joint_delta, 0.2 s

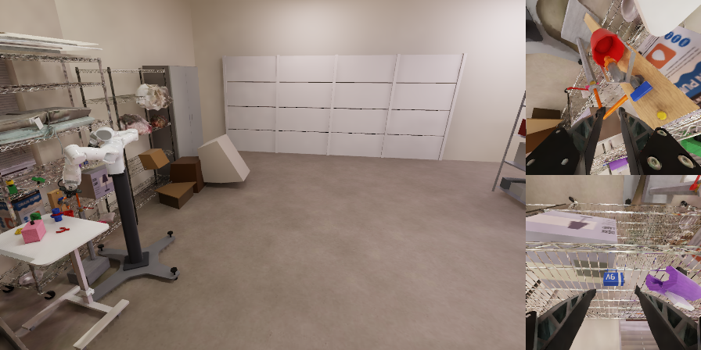R joints -9 31 16 -132 -34 -42 60, 304 -471 240, 47 -23 -85, 48 88 3, 65. L joints -31 -38 72 -123 129 5 -4, 358 90 86, 36 -64 -68, 92 12 38, 25. Camera -412 2536 1026, -32 -88 -35, -94 35 0

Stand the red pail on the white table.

R500500500500500500500501 L558532495479491521420494
